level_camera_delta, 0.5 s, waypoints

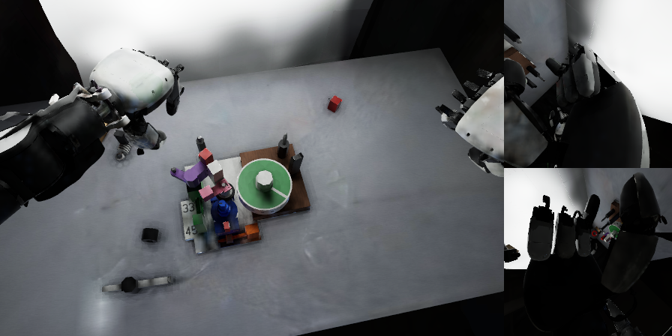R 321 421 251, -22 96 15, 63 26 -73, 35, tips 43 104 69, 46 44 74, 27 74 4, 40 74 -9, 51 73 -27. L -146 461 303, 58 81 -5, 37 -21 91, 31, tips 35 -102 70, 35 -44 71, 12 -75 5, 24 -77 -10, 38 -77 -26. Camera 640, 0 90 43, 100 0 0

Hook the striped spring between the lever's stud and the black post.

R500500500500500500505t500500500i500501500 L389546542492488506499i500500500
